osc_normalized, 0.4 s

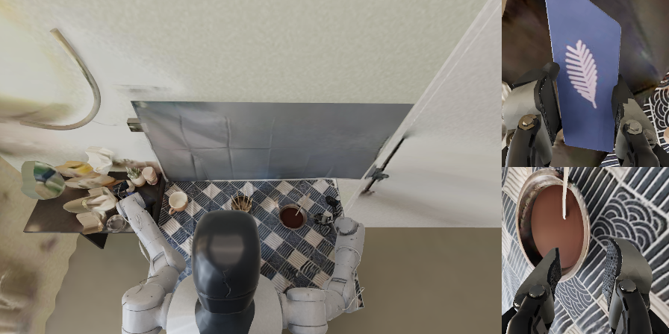R 490 -424 87, 54 49 -68, -6 -79 -61, 36. L 544 510 144, 47 31 -83, 56 -83 0, 39. Camera -105 -49 1424, 56 -3 -82, -1 -100 3

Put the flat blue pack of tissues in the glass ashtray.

[0.000, 0.000, 0.000, 0.000, 0.000, 0.000, 0.42, -0.167, 0.118, 0.000, 0.000, 0.004, -0.460, 1.00]
